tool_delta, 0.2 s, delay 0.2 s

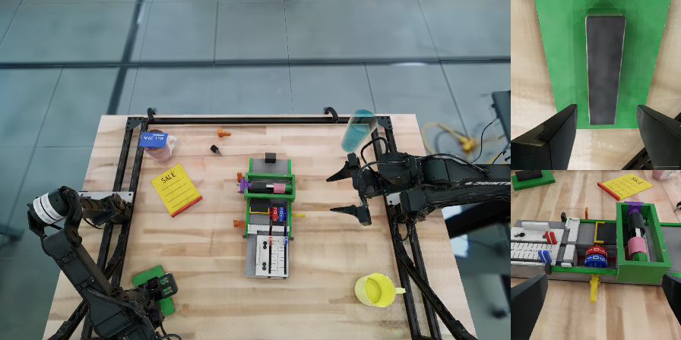R 206 743 268, -85 53 -2, -2 0 100, 81. L -313 881 31, -10 97 23, -91 0 -41, 41. Camera 937, -1 91 42, 100 1 0

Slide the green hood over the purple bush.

R500500500500500500501 L499497511500499501499
